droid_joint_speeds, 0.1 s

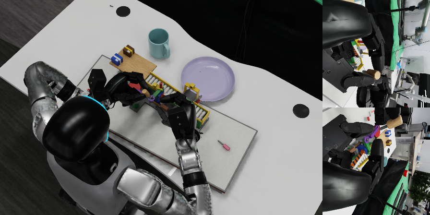R joints -18 -49 28 -29 44 21 -18, 272 -18 258, -8 99 -9, 98 9 19, 14, tips -9 73 130, -6 97 127, -48 45 62. L joints -63 64 -108 -28 -67 -45 59, 269 31 280, 14 -99 9, -98 -15 -13, 14, tips 6 -79 129, 8 -95 128, -40 -46 63. Camera -286 -384 1383, 42 27 -86, 55 -84 0

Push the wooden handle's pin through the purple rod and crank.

[0.01, 0.00, 0.00, -0.01, 0.00, -0.01, 0.00, 0.80, 0.000, 0.000, 0.000, 0.000, 0.000, 0.000, 0.000, 0.000, 0.000, -0.20, 0.56, -0.14, -0.08, -0.54, 0.25, -0.19, 1.00, 0.000, 0.000, 0.000, 0.000, 0.000, 0.000, 0.000, 0.000, 0.000]
